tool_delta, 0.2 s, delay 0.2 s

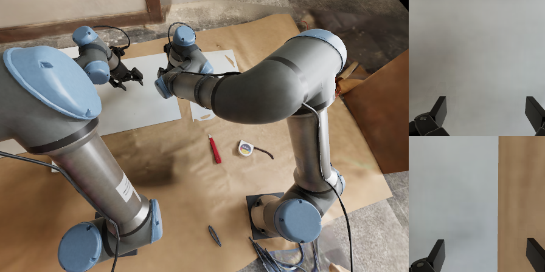R -138 750 573, -29 95 9, 93 26 26, 87. L -325 755 539, 22 97 5, 95 -23 20, 87. Camera 807, 4 94 35, 100 -4 0

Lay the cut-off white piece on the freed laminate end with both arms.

R495625471492494503501 L499607531507500502499
